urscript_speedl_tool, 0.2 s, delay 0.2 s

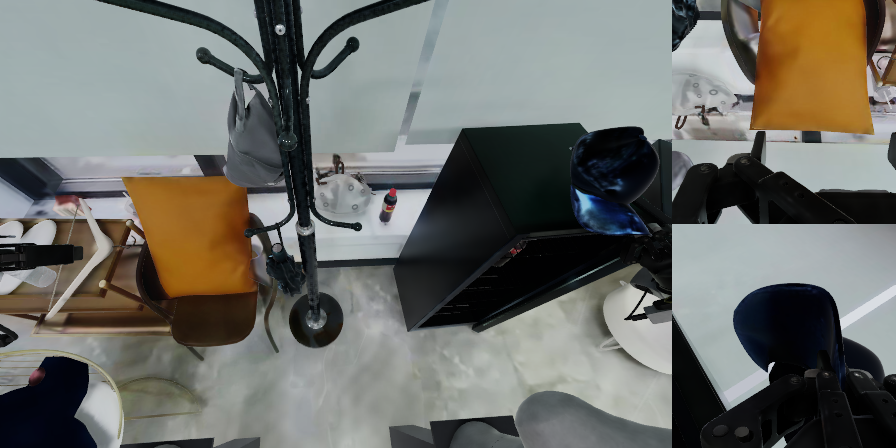R 642 472 313, -70 -47 54, 59 -81 6, 5. L -427 405 192, -2 87 49, -100 1 -6, 88. Camera 1617, 2 84 53, 100 -3 0

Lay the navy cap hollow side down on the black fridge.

speedl(in_tool([0.000, 0.002, 0.000, -0.01, 0.00, -0.01]), a=5) # right
rq_move(255) # right
speedl(in_tool([0.000, 0.000, 0.000, 0.00, 0.00, 0.00]), a=5) # left
rq_move(0) # left
